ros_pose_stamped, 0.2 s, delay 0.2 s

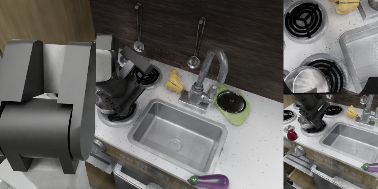R 339 138 109, 49 -6 -87, -30 -95 -10, 48. Camera -24 -131 672, 59 31 -75, 47 -88 0
pose: {position: {x: 0.3388, y: 0.1376, z: 0.1089}, orientation: {x: -0.954, y: 0.157, z: -0.255, w: 0.008}}
gripper: {position: 0.0478}

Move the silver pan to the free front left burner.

pose: {position: {x: 0.3413, y: 0.1363, z: 0.1092}, orientation: {x: -0.956, y: 0.148, z: -0.253, w: 0.015}}
gripper: {position: 0.0058}
